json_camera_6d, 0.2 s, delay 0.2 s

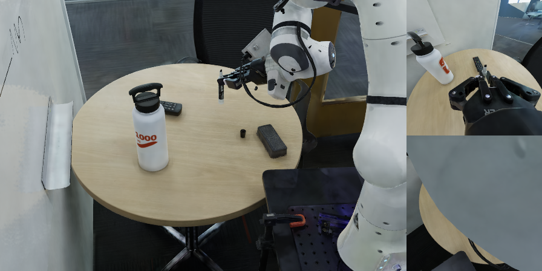R 60 -166 1405, -78 11 61, 47 -53 70, 16. Camera 1010, -1 -75 -67
{"arm": {"position": [0.060, -0.166, 1.405], "rotation": [-0.403, -0.838, -0.367, 0.473, -0.534, 0.700], "gripper": 0.016}}

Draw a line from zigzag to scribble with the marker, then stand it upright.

{"arm": {"position": [0.078, -0.139, 1.488], "rotation": [-0.370, -0.822, -0.432, 0.518, -0.569, 0.639], "gripper": 0.000}}
